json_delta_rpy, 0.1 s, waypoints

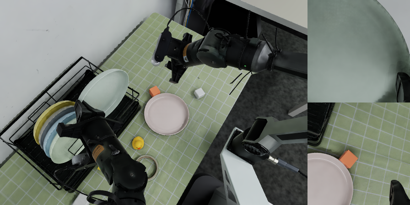R 332 -355 264, 51 -17 -84, 24 -91 33, 22. L 415 -76 345, 91 -33 -24, 41 63 66, 3. Camera 179 -13 773, 21 -35 -91, -84 -55 2

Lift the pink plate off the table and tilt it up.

{"right": {"position": {"x": -9.1, "y": -14.6, "z": -38.2}, "rotation": {"roll": 3.3, "pitch": 7.5, "yaw": -3.1}, "grip": 0.23}, "left": {"position": {"x": 2.0, "y": 12.8, "z": -10.3}, "rotation": {"roll": 8.8, "pitch": -3.1, "yaw": 1.7}, "grip": 0.00}}
